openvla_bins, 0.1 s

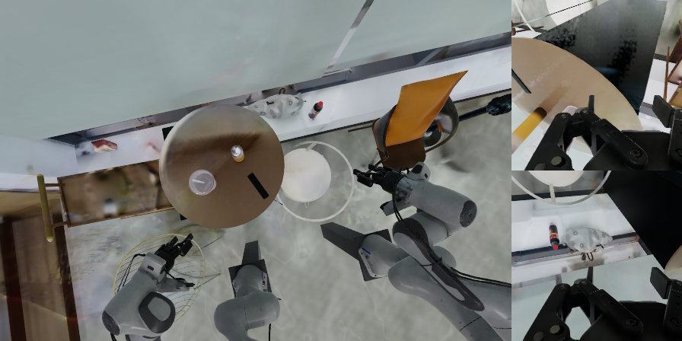R 415 -5 858, -39 -35 85, -92 24 -32, 76. L -286 265 872, 27 -39 88, -88 26 39, 76. Camera 2034, 0 -10 -100

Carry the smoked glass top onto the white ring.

109 120 132 127 121 127 196 116 124 131 129 139 128 195
